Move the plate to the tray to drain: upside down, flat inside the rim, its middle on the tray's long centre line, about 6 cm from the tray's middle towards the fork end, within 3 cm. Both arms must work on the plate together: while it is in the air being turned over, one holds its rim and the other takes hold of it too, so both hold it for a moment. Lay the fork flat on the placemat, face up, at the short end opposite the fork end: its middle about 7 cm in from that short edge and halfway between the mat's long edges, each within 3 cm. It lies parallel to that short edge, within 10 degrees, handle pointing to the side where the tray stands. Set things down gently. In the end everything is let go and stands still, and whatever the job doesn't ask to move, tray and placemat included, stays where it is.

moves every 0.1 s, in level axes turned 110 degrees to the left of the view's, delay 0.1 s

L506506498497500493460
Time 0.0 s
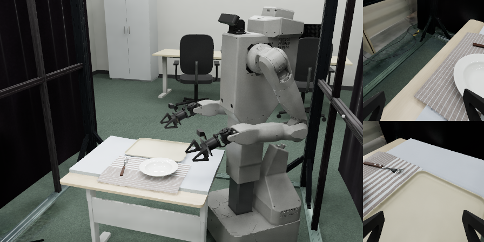C562 R575655323500538592600503499089e569640164 L455653325500537593600499500090e462641166

R499502499 L514512496495501486460
R499502499 L518515495494501482460
L517516495493500482478e508500500
L515515496493500483495e503500501
L513514496494501484500
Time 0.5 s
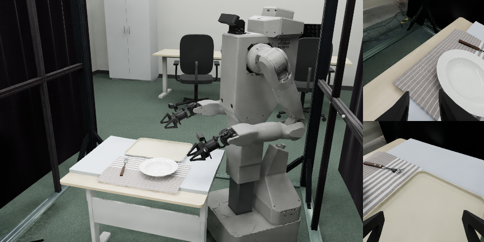C562 R575655323500538592600503499089e569640164 L462660323512545589596470502033e467641167

L514514497494501483500
L513513498494500482500e503502504
L516512500494501482500e496503505
L514512500494502484500
L510512501494501485500
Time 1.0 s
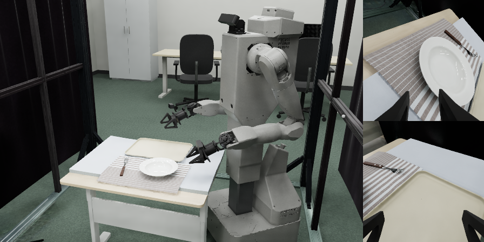C562 R575655323500538592600503499089e569640164 L469667321528548583583444505034e468641168

L511511501494500483500e495503507
L515510502494501482500e489504507
L512512501494502484500
L506512503494501485500
L510510504494501483500e494504510
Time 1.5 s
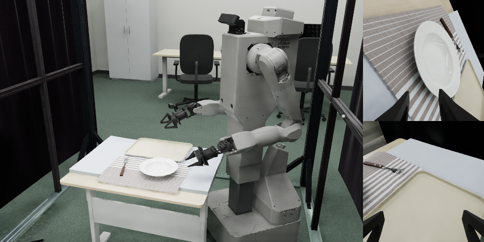C562 R575655323500538592600503499089e569640164 L472674321542547578563424512034e467643172

L513509505494501482500e488504510
L510509504494502484500
L499507503496500492500
L503504504497500492500e483502505
L509503504497501489500e477502504
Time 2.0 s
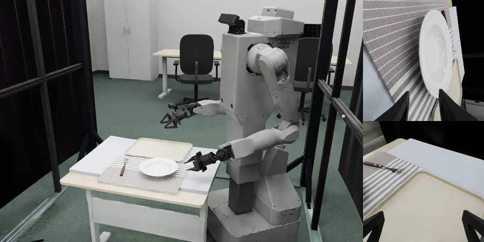C562 R575655323500538592600503499089e569640164 L477677323553541574542411520034e465645176

L506506503497502490500
L495505503498500496500
L501502503498500494500e478501504
L507502503498501491500e473501504
L505505503497502491500
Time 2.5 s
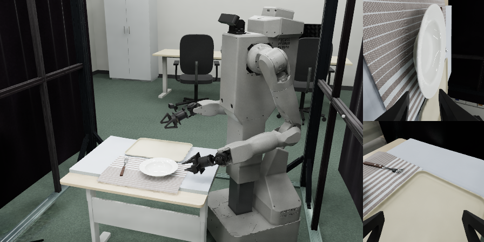C562 R575655323500538592600503499089e569640164 L482679323561535571526406524034e459645178

L495506504497501495500
L500500504499501497500e483500504
L505497502e484499501
hold
L494499501
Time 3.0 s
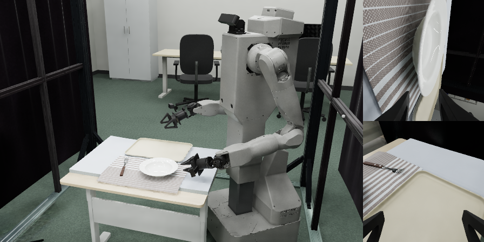C562 R575655323500538592600503499089e569640164 L481681324563535570522406527034e452645179

hold
L502498500
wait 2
L508506511501499499500
L517512521
L520514525e495506524
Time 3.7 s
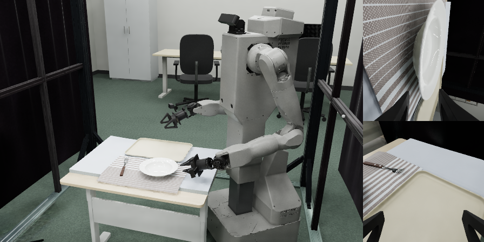C562 R575655323500538592600503499089e570640164 L482684328562534570523406526034e452646182

L520508524e491505523
Re508500499 L512505516500500500492
Re510499499 L501505513500499501492
L500503506500499501470
L500502502500499500475e494500502
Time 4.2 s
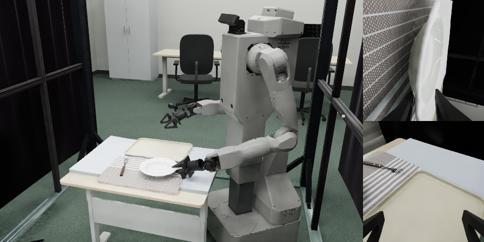C562 R576655323501538592600502499089e571640164 L489687335562534571522406526012e451648189

L500500501500500500488e493499501
L500500500500500500493
L500499500500500500493
L500500500500500500493
L500490500
L500480500
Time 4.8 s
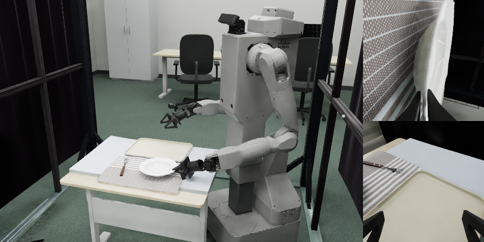C562 R576655323501538592600502499089e573640164 L489687335561535571523406527008e448647190

R502490504499495499460 L503470500506505503493
R504480508499489498460 L504463503512509505493e466496505
R506473512500487497463 L506463503514512507493e456494510
R510471515501488496483 L504461507515512508493
R504475513499487497500 L506459509516511508493
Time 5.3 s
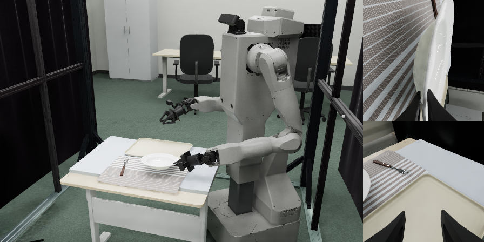C562 R577648326487540590599500514037e585640169 L491677333567536565539408511008e438646192

R504476512499487497500 L510459509516511508493
R505477511500487497500 L518460507515512507493e466493522
R506478511500487496500 L519462506514513506493e465492525
R504481510499487496500 L517462508515512507493
R504481511499487497500 L513462511515511508493
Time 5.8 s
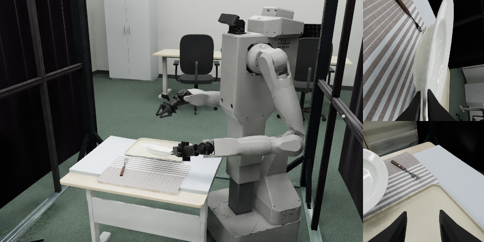C562 R577638330467543584593497538037e604639179 L498664335574535557552416483008e424643201

R504482511500487497500 L518462511515511507493
R505484510499488496500e545485525 L522462508515512506493e476490533
R505486509499488496500e544483525 L523464507515512506493e476489535
R504486509499487496500 L521465508515513507493
R503488509499487497500 L517467512515511508493
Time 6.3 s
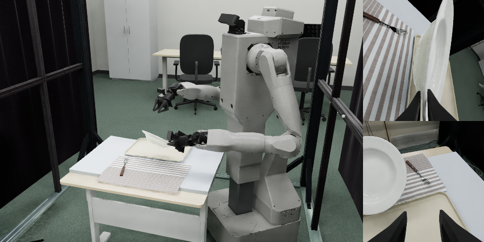C562 R577631334451547573582495558037e623633190 L508654336580536548558432455008e415639214

R502488509499487497500 L519466512515511508493
R502489509500488497500 L522467508514512507493
R502490508500488497500 L523468507514512506493
R501492507499488497500e531477525 L521471508514512506493e487484539
R500493507499487497500e530476526 L519472509514512507493e486482540
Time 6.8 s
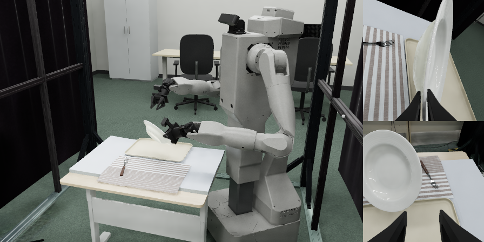C562 R576627336438550560567494574037e637625201 L518645339582540540556453432008e409634229

R502492507500487496500 L516472511516512508493
R502492508500489497500 L511475513515510507493
R501495506500493498500 L508480510510506503493
R500497505500493498500 L508484506508506503493
R499498503500492498500 L510486503509508504493
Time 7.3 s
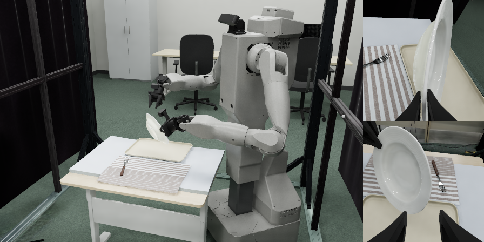C562 R575625338430553547552493585037e646617211 L523640341582545535549475417008e405628243

R499499503499492498500 L510485504509508503493
R501496505500491498500 L508484506510508504493
R500496506500490498500 L507484508513509506493e492482526
R500498505500493498500 L506486506510507504493e493484521
R500498505500492498500 L504486507510508504493
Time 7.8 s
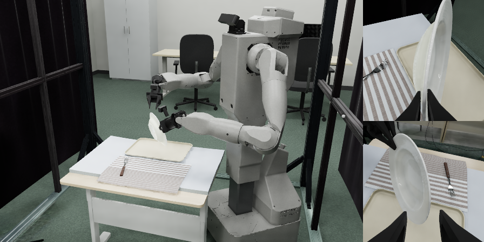C562 R573625339424556534537494593037e649613219 L528639340582550527536491407008e403623252

R498501504500489497500 L502488507513509506493
R500500505500493498500 L502489505509507504493
R503495506 L502488505504502499493
R503496504 L501489505502500498493
L502491503502500498493
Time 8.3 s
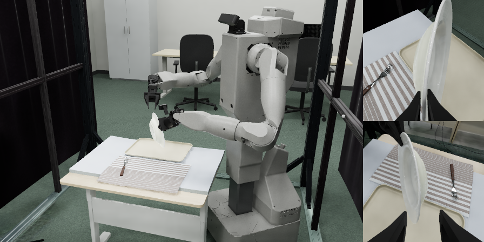C562 R573625340423558527528494596037e650611224 L527638342580554527530503405008e401618257

L503491502502501498493
L503491502502501497493
L502492502
L501496501
L501498501
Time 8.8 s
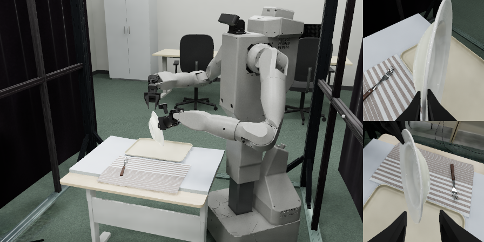C562 R573625340423558527528494596037e650611224 L528637342581552527529503405008e401618257

hold
hold
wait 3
R493510501
R487518502
R485520502
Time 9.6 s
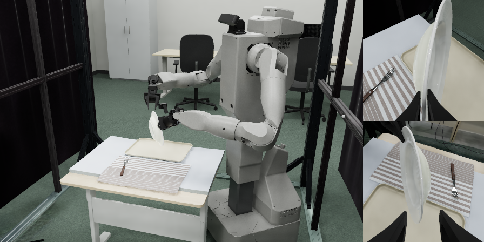C562 R571629340423559526528494596037e650612224 L528636342582551527529504404008e401618257

R487513502
R490508504500501500493
R492506505500501499493
R493504505500500500495
R493504504
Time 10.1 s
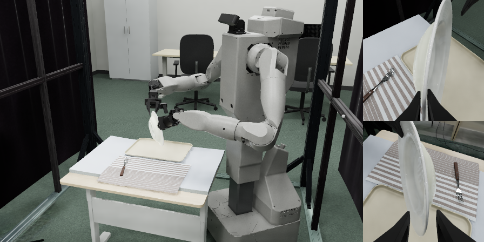C562 R566634341423558526528494596030e646615225 L528636342582551527529504404008e401618257

R494504504
R494503503
R494503503501500500494
R495503503501501500494
R497502502500501500473
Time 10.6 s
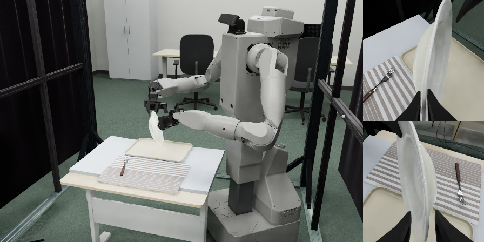C562 R564636342423558527528494596024e645617227 L528636342582551527529504404008e401618257

R498501501500500500476
R499500500500499500490
R499500499499499499493
R499500499499499499493
R499500499500500500493
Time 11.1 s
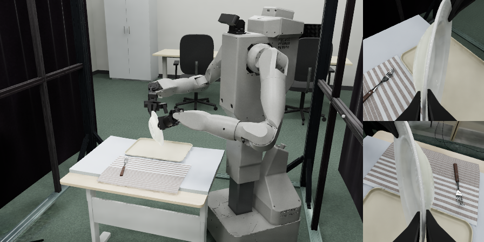C562 R564636343423558527529494596007e644617227 L528636342582551527529503404008e401618257

hold
hold
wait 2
L499500500499500501525
L499500500500500501525
L499500501500499501520
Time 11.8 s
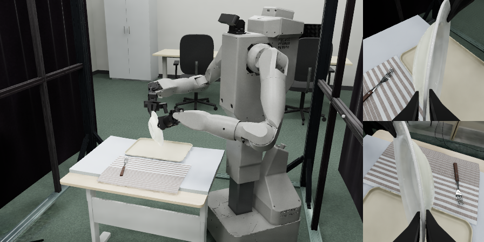C562 R564638343425560527529493595007e644617227 L528634342582550526529504404029e401618257

R498495500 L499506498
R499493502 L499508497
R500494503 L499505498
R500496502 L499503499
R499497501 L487496495
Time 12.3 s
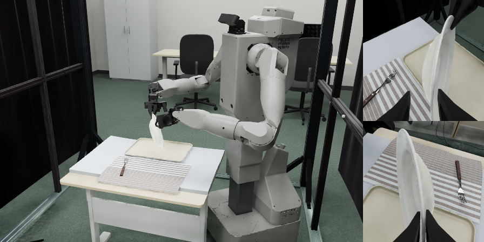C562 R564637342424559526529494596007e644617226 L528634343582551527529504405031e400617257

L475487491
L474487491
R501499500505503495494 L475493498501493500500
R502499499509506489494 L482496497500488499500
R502502495511507487494 L486498488499487498500
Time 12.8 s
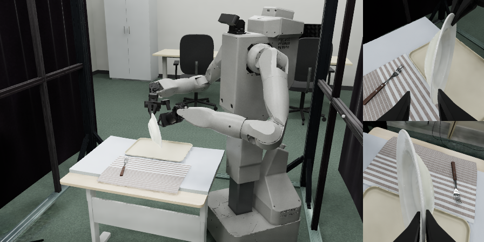C562 R563636344429561535533485593007e645617225 L518627343579549536538506408031e394615251

R502506490510507487494 L485500487499486499500
R505507491511508487494 L482502489500486499500
R505508489511507486494 L479501491500486499500
R506509488511507487494 L478502491500486498500
R507510488511508487494 L478503490500486498500
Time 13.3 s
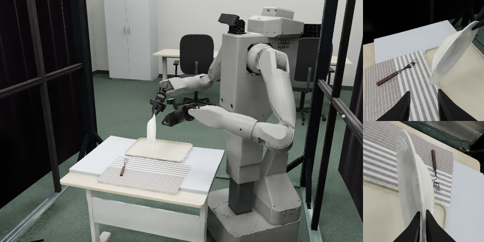C562 R565637340449565556539459583007e647616217 L510625339569546556560505421031e392619238

R507512486511508486494 L477506489500486498500
R506513486511507486494 L477506489500486498500
R506512486511507486494 L476506489499486498500e492499472
R507513487512508486494 L475507489499486499500e492498473
R508514487512508486494 L472507490500486499500
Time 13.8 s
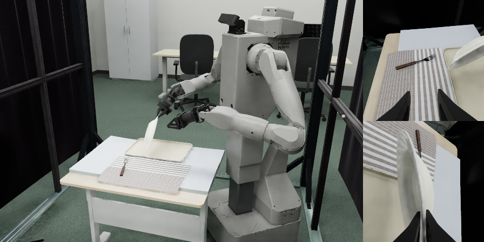C562 R568642335472561574538436567007e647616207 L498627335554544572579503439031e390621224

R508514487512508487494 L471507491501485499500
R508514487512508487494e488511476 L471511488500486498500
R507514488513508486494e483514475 L471512487500486498500
R504516488513508487494 L468513488500486499500
R505518488512508487494 L468513488500486498500
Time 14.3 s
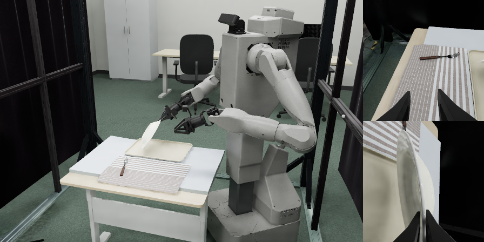C562 R571649329495549587529417548007e642620197 L482630332534540585593503462031e388621210

R508517490513509486494 L467514488500486498500
R508515492514509485494e468522474 L466516488500485499500
R505515494513508486494e461524472 L468516488499487499500e504500469
R503515494512507489494e460523473 L472514489500489498500
R501515493509506491494 L477511491500490498500
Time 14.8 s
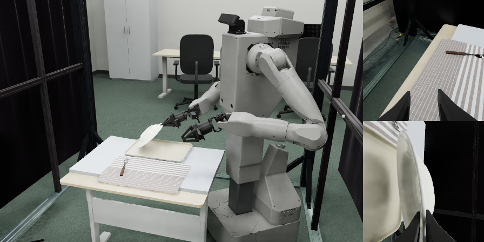C562 R573657326515530594516405528007e630628188 L465635329513538591599501485031e388620197

R502509496507504492494 L482511492499493499500
R502502499507503492494e472512483 L486509495500495499500
R504498500507503493494e467513480 L486505497501495500500e507503486
R502499498507504494494e465513480 L489507497500496500500e509505487
R495504494504502496494 L492507496499496499500
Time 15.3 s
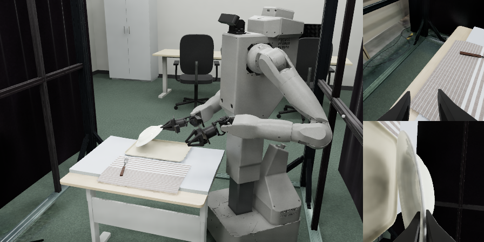C562 R575660326523521595509402519007e618634181 L458638326505537593600499495031e389620190

R497504496504501496494 L492506497499497499500
R501498499505502495494e473507486 L491503498500497500500
R503495500506502494494e467508484 L491503499500497500500
R500498497505503495494 L493504498500497500500e509505490
R494501495503500497494 L495503499e509505491
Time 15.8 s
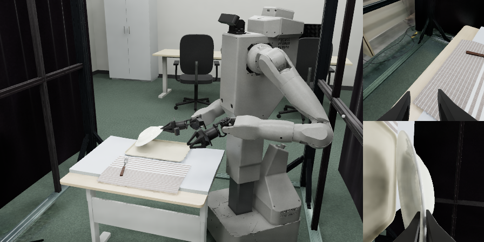C562 R575662326527517595506401515007e607637176 L455639325501538593600499500031e391621187

R496499497502499497494e492501494 L498503498
R504493499503500496494e495500495 L500502499
R504492499503501497494
R498494498502500497494
R498496498
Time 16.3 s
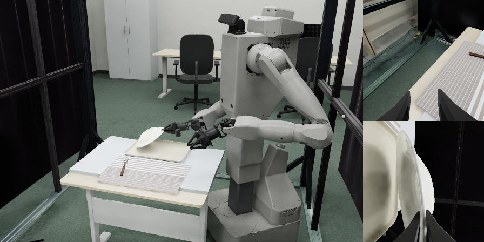C562 R575663325526516595504401515007e604638174 L454640325500537593600498501031e394623185

R500497499
R502498500
R502498501
hold
hold
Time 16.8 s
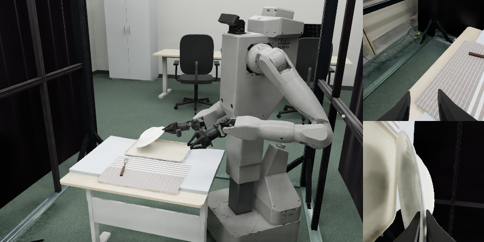C562 R574663325525515596503401515007e604638174 L454640325500537593600498501031e394622185

hold
R500505501502495503494
R499511501504489505494
R500519499503486505494
R501524497502486505494
R503521497501492503494
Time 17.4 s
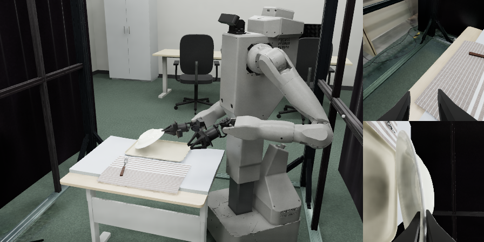C562 R573667325508510599509401509007e606636173 L454640325500537593600498501031e394622185

R503517499
R501507499497500501514
R499500499496500502512
R498505496491500503522
R499520492485500504512
